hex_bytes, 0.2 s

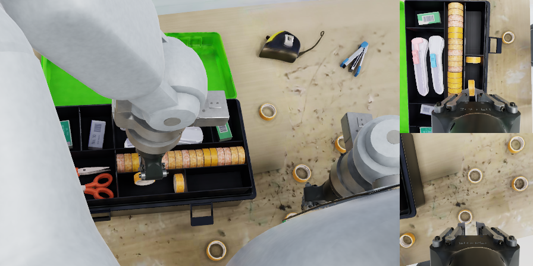R 338 867 258, 0 100 0, 100 0 -1, 21. L 37 796 292, 0 100 0, 16 0 -99, 12. Camera 932, 14 90 42, 99 -16 0

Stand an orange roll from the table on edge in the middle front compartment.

800800800800800800C8A7FF7F07977D882C553FFF
